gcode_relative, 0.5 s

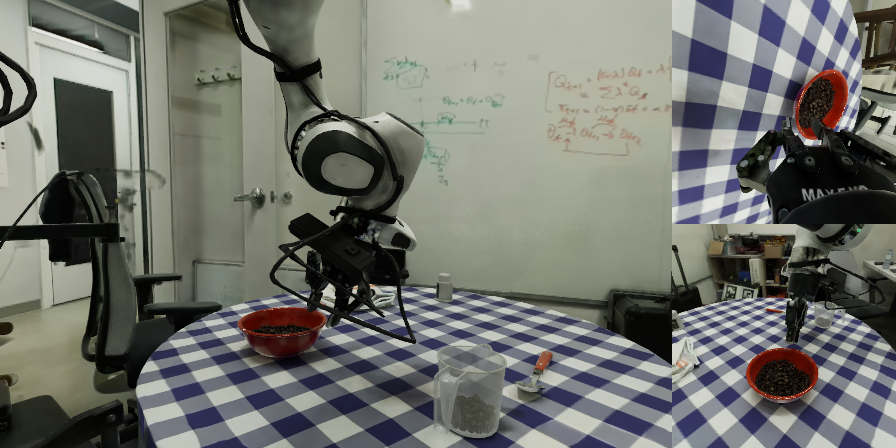R 539 74 83, -2 46 -89, -8 89 46, 41. Camera 40 -391 294, 75 65 -8, 66 -76 0

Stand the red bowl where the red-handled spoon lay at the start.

G91 G1 X0.6 Y-2.3 Z32.5 A-0.1 B-0.2 C0.1 S39.8
